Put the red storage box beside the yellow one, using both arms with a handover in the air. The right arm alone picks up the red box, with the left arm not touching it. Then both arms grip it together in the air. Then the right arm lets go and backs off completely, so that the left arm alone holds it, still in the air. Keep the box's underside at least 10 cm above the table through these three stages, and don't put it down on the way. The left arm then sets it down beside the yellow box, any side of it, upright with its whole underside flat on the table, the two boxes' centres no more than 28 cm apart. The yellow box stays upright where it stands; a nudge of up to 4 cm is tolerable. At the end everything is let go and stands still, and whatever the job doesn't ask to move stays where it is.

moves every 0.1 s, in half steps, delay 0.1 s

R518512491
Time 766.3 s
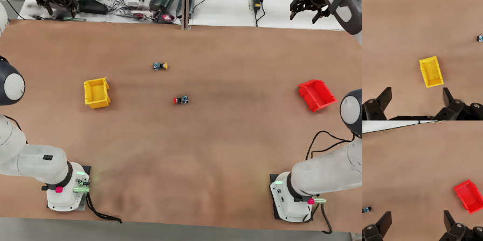C567 R624685437493599507599508488086e630632314 L383688448495600493600505491087e371634335

R535524485500496500500
R566546473499490498491
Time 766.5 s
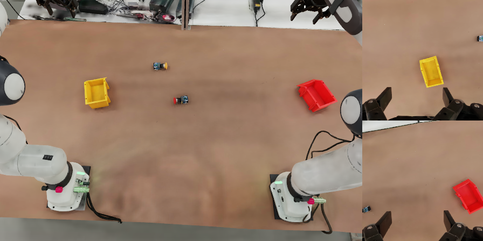C567 R628688436493600507599508489086e631631312 L383688448495600493600505491087e371634335

R577556465499488498491
R587568459501486497489
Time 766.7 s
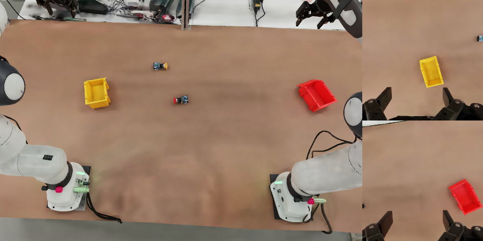C567 R636694432493600505600507493077e632630309 L383688448495600493600505491087e371634335

R587570459501484497500
R587574459501484497492
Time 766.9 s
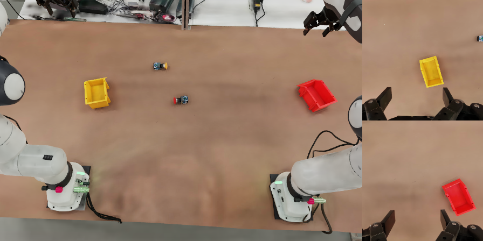C567 R646701428494600505600506499072e634630306 L383688448495600493600505491087e371634335

R588574463501482497500
R585576462500480496492
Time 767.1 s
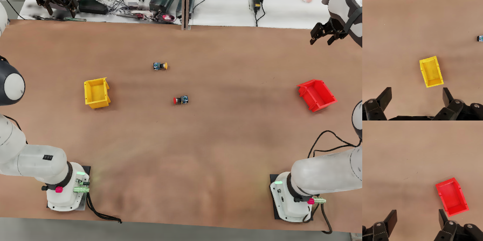C567 R655709424495600504600505505069e635629304 L383688448495600493600505491087e371634335

R582576462498482497495
R579580464498482497492
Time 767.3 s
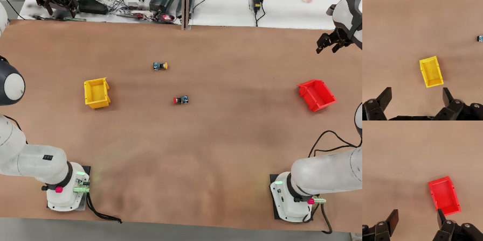C567 R662715421496600503599504511066e636629303 L383688448495600493600505491087e371634335

R580584466500480496500
R577586468500480496493
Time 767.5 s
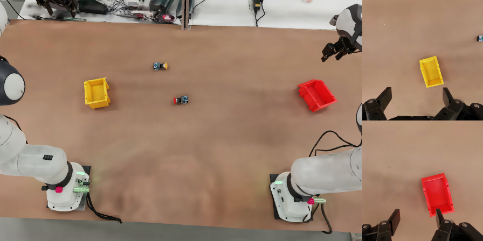C567 R671724417497600502598503518061e637630304 L383688448495600493600505491087e371634335

R575588469501482497500
R576590471499484498491
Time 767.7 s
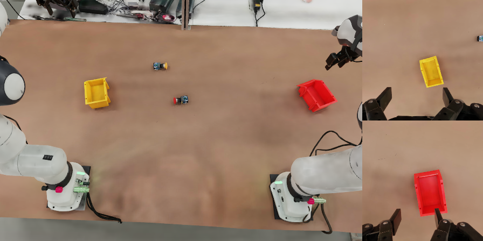C567 R681735412498600501596502526055e639630306 L383688448495600493600505491087e371634335

R573594470499484498500
R567594474501484497492
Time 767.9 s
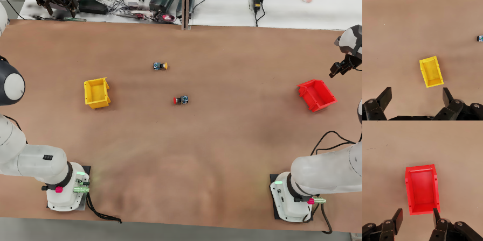C567 R689745408499600500595501532050e640631310 L383688448495600493600505491087e371634335

R563594476501486497500
R553586478500492500500
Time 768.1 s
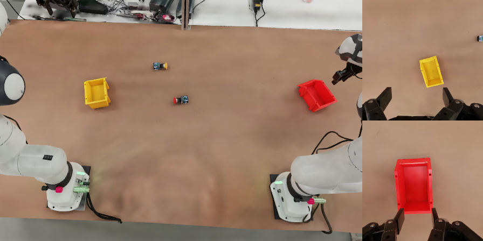C567 R694753406500600500593500536048e642632313 L383688448495600493600505491087e371634335

R544578484
R528552492
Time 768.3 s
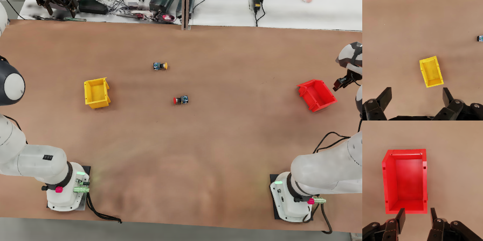C567 R701764403500600499593501538046e644635319 L383688448495600493600505491087e371634335

R520536494
R507514500
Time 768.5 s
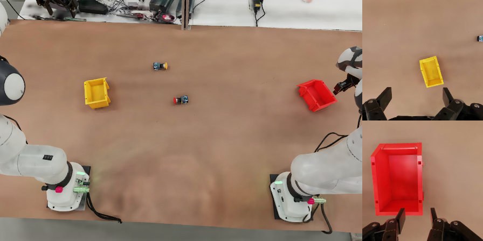C567 R703767403500600499593501538046e645636321 L383688448495600493600505491087e371634335

R503504501
hold
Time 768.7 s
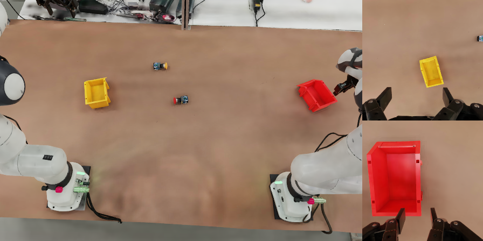C567 R703769402500600499593501538046e645636322 L383688448495600493600505491087e371634335

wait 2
R497518502
R497538502
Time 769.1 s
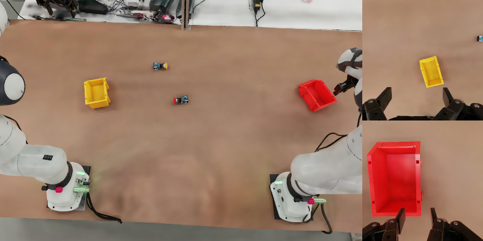C567 R703769403499600500593501538046e645637323 L383688448495600493600505491087e371634335

R499562503
R500568504502502499500
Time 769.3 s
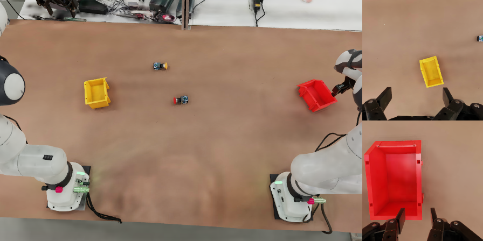C567 R703775403499600499592501538046e646638326 L383688448495600493600505491087e371634335

R500558504
R499548503
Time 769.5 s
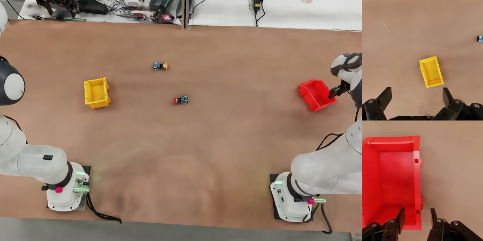C567 R703781403500600500593500537046e647640329 L383688448495600493600505491087e371634335

R501534502500500500460
R503526501500500500460
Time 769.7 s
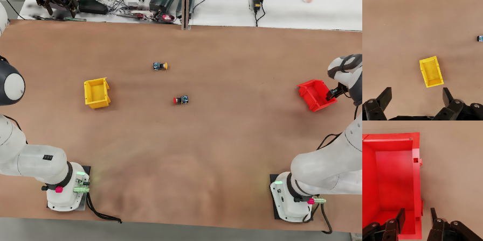C567 R702786403500600500593500537043e648642332 L383688448495600493600505491087e371634335

R502512503500500500460
R501504502500500500467
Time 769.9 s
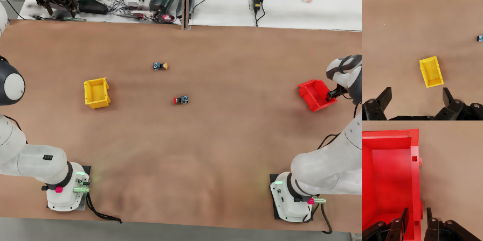C567 R703787403500600500593500537024e648643334 L383688448495600493600505491087e371634335

R501500502500500500476
R500500500500500500485
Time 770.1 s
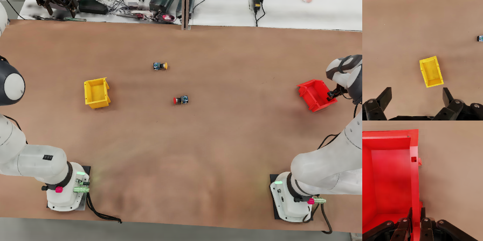C567 R703787403500600500593500537011e648643334 L383688448495600493600505491087e371634335

R500500500500500500488
R500500500500500500488
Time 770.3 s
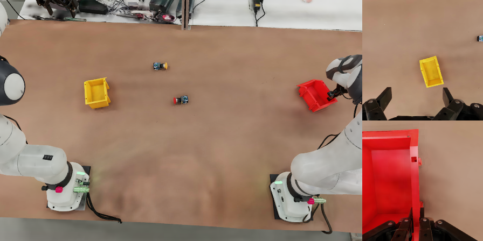C567 R703787403500600500593500537011e648643333 L383688448495600493600505491087e371634335

R496478500500500500488 L510502496
R490454499 L518506495
R458422498 L532510491497496499495
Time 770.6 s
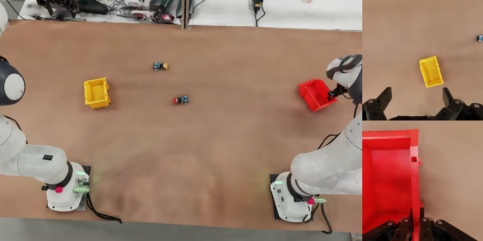C567 R702785404500600500593500537011e647642332 L384688447495600493600505491087e371634335

R432412494 L539512490497496499495
R401424494 L550514485496496498492
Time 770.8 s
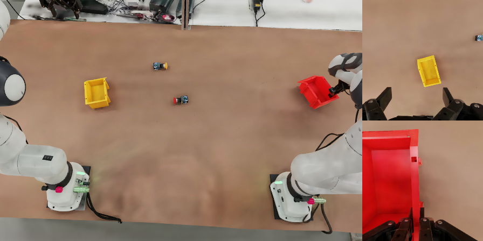C567 R697776404499600500593500537011e645638326 L387689446495600492600505493085e372634335

R393440492 L558516482496494498500
R387456494 L562520482494492499495
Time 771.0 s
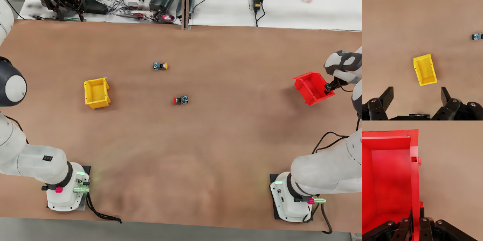C567 R684767403499600500593500537011e640633316 L394691444496599490600503495079e373634335

R381460495 L565522483494492499500
R381466495 L565522483493492497495
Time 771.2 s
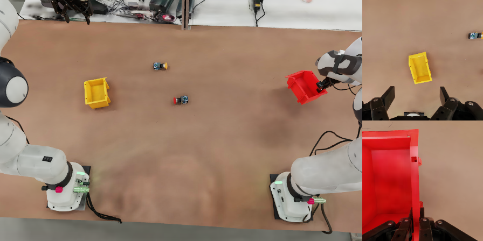C567 R674764403500600500593500537011e638631311 L399693443496599488600503497078e374634336

R380472494500504500490 L564520481493490497500
R379476496 L562520482492490498494
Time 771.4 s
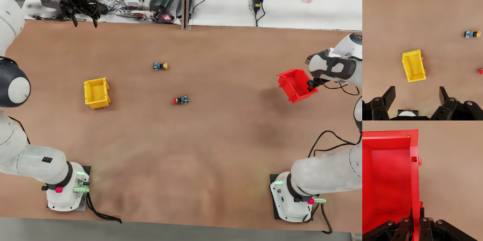C567 R661761403499600500593501537011e636630306 L406695441498599486600502500075e376634337

R379478496 L565522483492490498500
R377480497 L566522484492490498500
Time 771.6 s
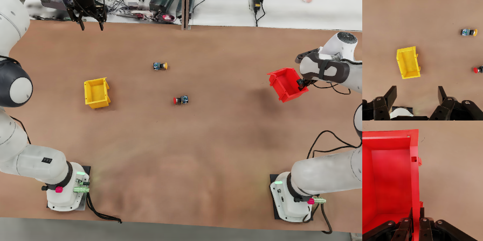C567 R648758403499600500593501536011e634629302 L413698438499598483600502504072e377635338

R378484495502504499490 L562522482493490497500
R376486496 L562522482492490498495
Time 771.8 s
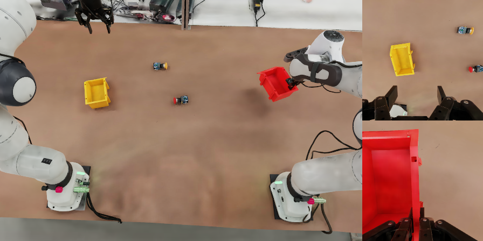C567 R635756403499600500593500536011e632629300 L420700437500598480600501507071e378636340

R376486496 L563524484492490498495
R376486498498504501490 L564526485492490498493
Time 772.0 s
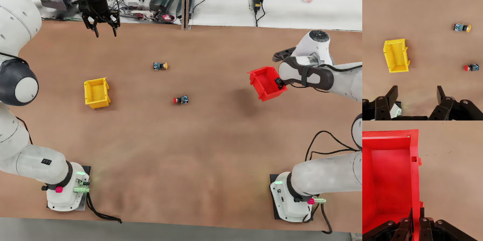C567 R621755402500600501594500535011e631629299 L426703434502597477599501511068e380637341

R377486500 L563524484493490497500
R375488501 L562524482493490497495
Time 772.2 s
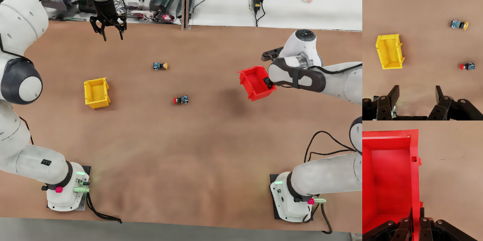C567 R605753402499600501594500534011e628629299 L435706432504596474599500515063e382639343

R377490500500504500490 L562526482493490497500
R377490500 L563530484492490498500
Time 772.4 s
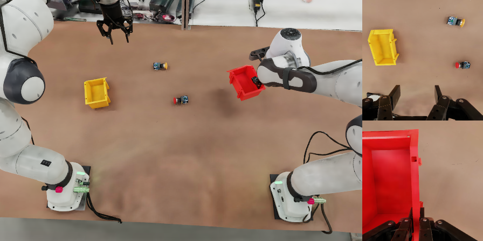C567 R591752402499600501594500533011e626629301 L441709430505596471598500519060e384640344

R377492500 L562528486493492497500
R375492501500504500490 L562528486494492499495
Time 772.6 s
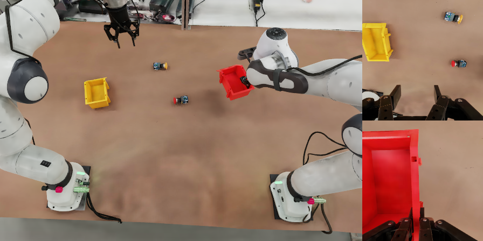C567 R578751402499600501595501533011e623630304 L448713428507595469598500522060e385641346

R376492503 L561530485494492499495
R378490502 L560532483494492499494
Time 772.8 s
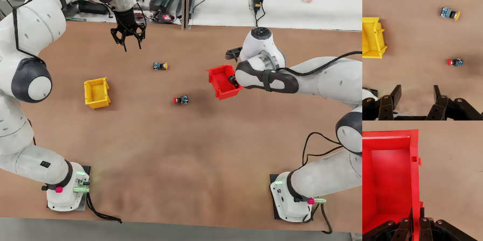C567 R564750402499600501595501531011e620631308 L454716426508594467597500525055e387643348

R378492502499504498490 L560534486494492499500
R376492503 L555532486496494498500
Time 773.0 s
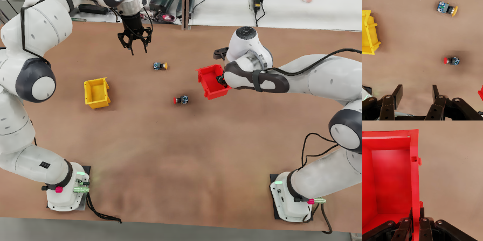C567 R551749401499600501595501530011e616633312 L460720424509593465596501527053e389644349

R376492503 L556532488496496498500
R376490503 L547530489499496498495
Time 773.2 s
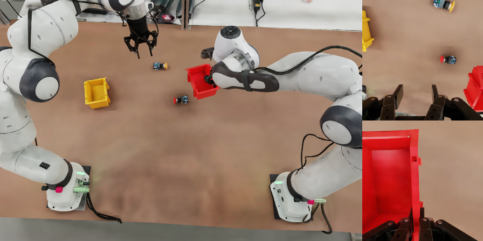C567 R538748401499600501595501530011e611636317 L466723423511593464596500529053e391646350

R376490503502502499490 L541528490500498500495
R389492504 L532520491
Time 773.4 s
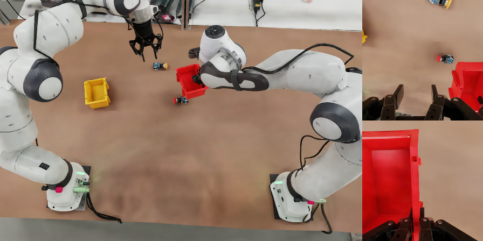C567 R524747401499600501596501529011e606639322 L470726422511593464596500530047e393647351

R402494503 L526518493
R432496505 L518514498
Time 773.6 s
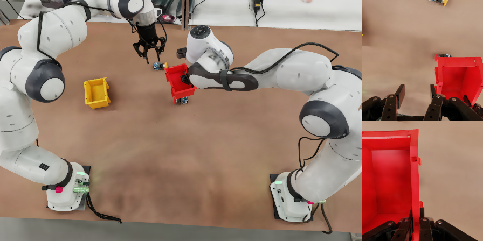C567 R514747401499600502596501529011e602643325 L473728421511593464596500530047e394648351

R450496503 L514510500
R479498501 L507504500
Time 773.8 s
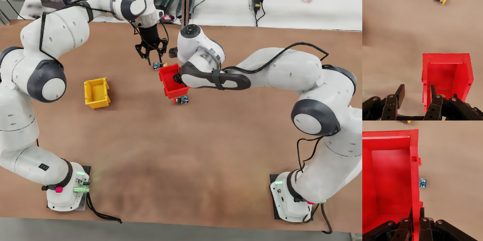C567 R508747401499600501596501529011e599645327 L474729420511593464596500530047e395648352

R494498502
R504498502
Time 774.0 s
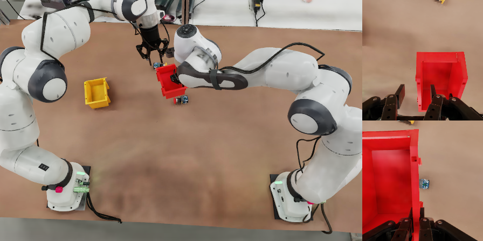C567 R507747401499600501596501529011e598646328 L475730420511593464596500530047e395649352

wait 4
L501516494
L504532488
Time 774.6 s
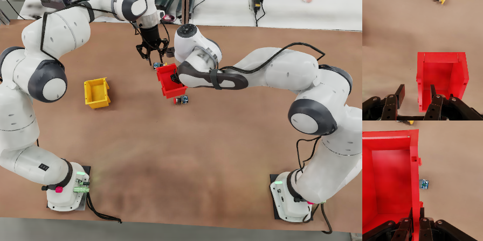C567 R508746401499600502596500529011e598646328 L475730420511593464596500530047e395648352

L507552481
L508558479502498499500
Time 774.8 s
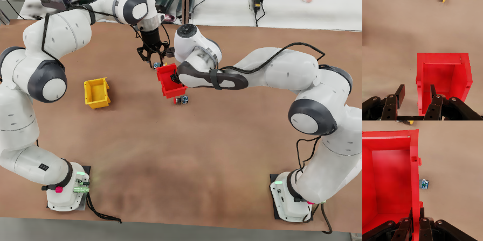C567 R508746401499600502596500529011e598646328 L476736418511593464595501530047e395648352

L504550481
L505542482
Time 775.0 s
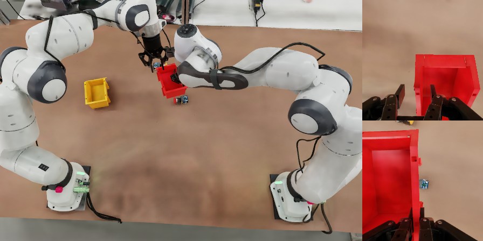C567 R508746401499600502596500529011e598646328 L476740417511593465595500530047e395648351

L504526488499500498460
L504520491499500498460
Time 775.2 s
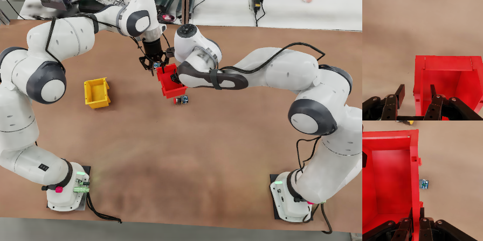C567 R508746401499600502596500529011e598646328 L476744415511593465595500531046e395648351

L502510496499500498460
L502504499501500497466
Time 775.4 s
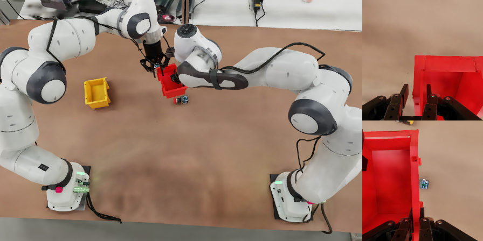C567 R508746401499600502596500529011e598646328 L477746414511593465595500531025e395648351

L502500499501502497475
L499500498500500500485
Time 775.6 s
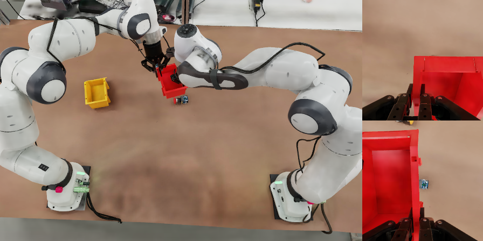C567 R508746401499600502596500529011e598646328 L477746415512593465595499530014e395648350

L499500498498500501489
L499500498498500501489
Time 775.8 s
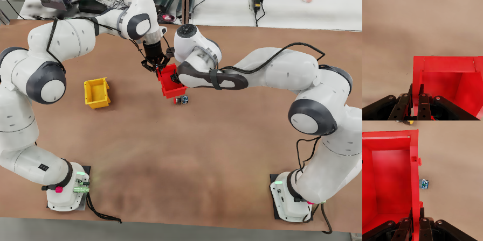C567 R508746401499600502596500529011e598646328 L477746414512593465595499530011e395647350

L500500500500500500489
hold
